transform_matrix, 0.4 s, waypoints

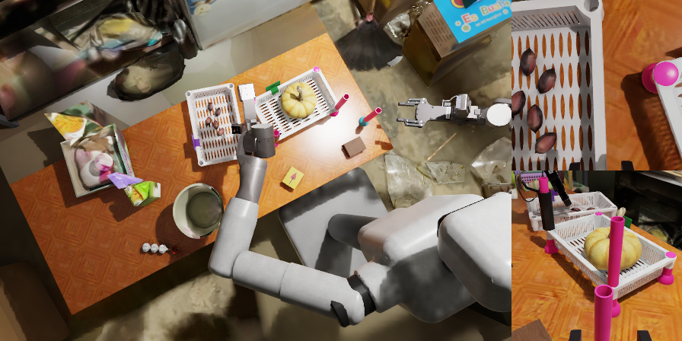R 323 -233 165, 55 79 -26, 82 -57 0, 44. L 534 233 101, 44 2 -90, -28 -95 -15, 32. Camera 280 312 1258, 8 -4 -100, -46 -89 0
right matrix: 0.150 0.823 0.548 0.323 0.214 -0.568 0.795 -0.233 0.965 -0.002 -0.261 0.165; gripper: 0.044
left matrix: 0.855 -0.277 0.440 0.534 -0.316 -0.949 0.016 0.233 0.412 -0.153 -0.898 0.101; gripper: 0.032

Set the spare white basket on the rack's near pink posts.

right matrix: 0.151 0.823 0.548 0.322 0.216 -0.569 0.794 -0.233 0.965 -0.001 -0.263 0.165
left matrix: 0.853 -0.273 0.445 0.566 -0.312 -0.950 0.016 0.234 0.418 -0.152 -0.896 0.042
